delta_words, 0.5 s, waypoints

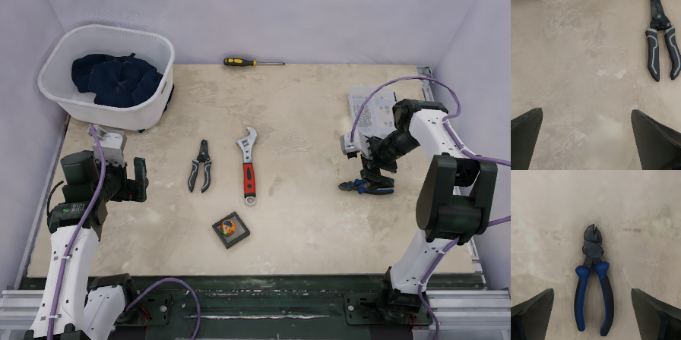R 299 882 487, -49 87 -2, -3 1 100, 77. L -297 814 434, 12 59 80, 99 0 -15, 87. Camera 962, 1 87 49, 100 -1 0

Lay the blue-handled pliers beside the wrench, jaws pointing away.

R right 2 down 56 near 1 tipaway 0 close 1 L right 0 tipaway 0 open 1
